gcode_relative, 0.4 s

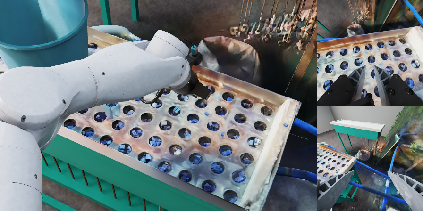R 554 -292 240, 78 22 -59, 29 -96 2, 82. L 639 168 76, 47 -14 -87, -30 -95 -1, 19. Camera 3 2 865, 57 23 -79, 36 -93 -2

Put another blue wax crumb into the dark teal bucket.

T2 G91 G1 X-1.4 Y-18.2 Z-15.9 A-0.2 B0.9 C-2.9 S20.8
